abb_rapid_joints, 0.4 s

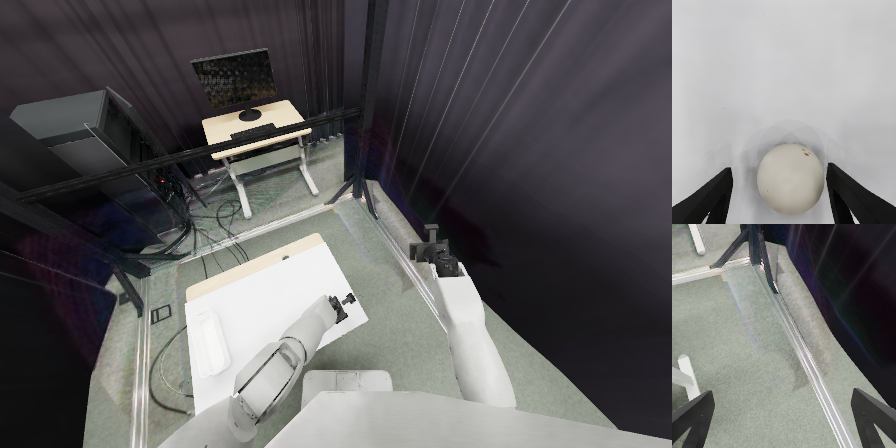R joints 7 -8 0 97 0 -41 0, 582 -284 397, 76 -7 -65, 1 -99 13, 90. L joints 16 4 -44 -30 -15 20 23, 418 48 25, 11 -22 -97, -87 -50 1, 61. Torso joints -30. Base. Camera 161 58 1139, 58 0 -82, 0 -100 0
T_ROB_R: MoveAbsJ [6.9,-7.8,-0.1,96.6,-0.4,-40.7,-0.2], vmax, fine, tool0;
T_ROB_R: g_MoveTo 89.6;
T_ROB_L: MoveAbsJ [15.5,4.0,-43.6,-29.7,-14.5,19.5,23.2], vmax, fine, tool0;
T_ROB_L: g_MoveTo 61.2;
Set_torso [-30.0];
Set_base [0.0,0.0,0.0];

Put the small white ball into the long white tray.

T_ROB_R: g_MoveTo 89.4;
T_ROB_L: MoveAbsJ [15.6,3.9,-43.7,-29.7,-14.5,19.4,23.1], vmax, fine, tool0;
T_ROB_L: g_MoveTo 47.3;
Set_base [-0.1,0.0,0.0];
